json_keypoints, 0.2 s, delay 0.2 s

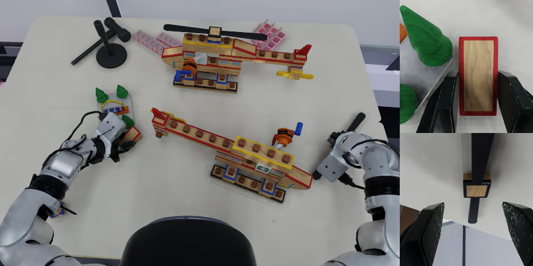R 328 -369 53, 35 -34 -87, 67 75 -2, 55. L 354 191 17, 52 -48 -71, -69 -73 -1, 31. Camera 63 -5 700, 42 1 -91, 1 -100 0
{"right": {"points": [284.9, -328.6, 157.5, 302.4, -396.9, 53.4, 352.6, -340.7, 52.2]}, "left": {"points": [292.6, 248.5, 101.8, 336.8, 172.1, 16.6, 372.1, 209.2, 16.9]}}

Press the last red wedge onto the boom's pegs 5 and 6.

{"right": {"points": [284.9, -328.5, 157.4, 302.3, -396.9, 53.1, 352.8, -340.2, 52.1]}, "left": {"points": [278.1, 242.9, 139.0, 329.1, 174.7, 53.8, 343.6, 188.5, 53.8]}}
